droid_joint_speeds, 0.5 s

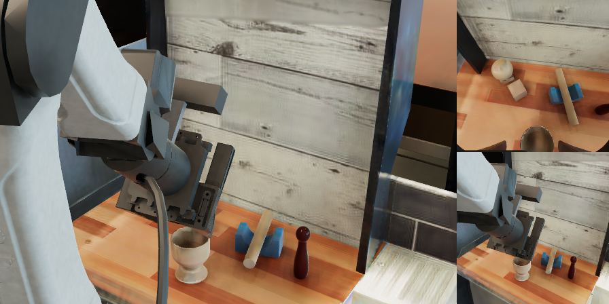R joints 24 83 32 6 10 11, 313 116 79, 72 13 -68, 16 -99 -2, 66. Camera -209 -288 531, 74 48 -47, 54 -84 0

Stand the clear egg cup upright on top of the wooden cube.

[0.00, 0.00, 0.01, -0.01, 0.01, -0.01, 0.09]
